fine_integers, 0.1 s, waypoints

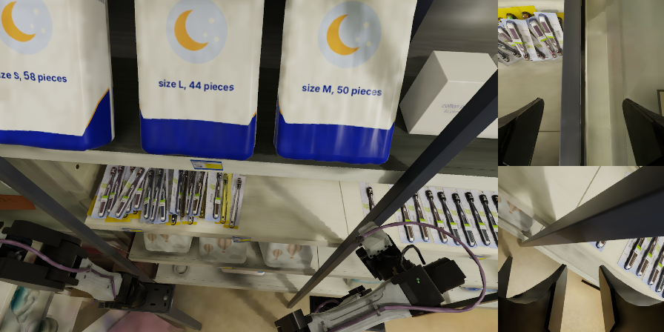R 141 -347 168, 80 16 -58, 48 -75 45, 35. L 108 590 213, 48 0 -87, 0 100 0, 87. Camera -110 -17 912, 55 3 -84, 7 -100 2
14081,-34717,16751,24462,10078,13317,3499,10758,58962,21343,39,26353,-18,8694

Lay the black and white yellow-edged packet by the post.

12243,-26586,14754,28295,11702,13444,3564,10771,58941,21366,39,26345,-24,8700
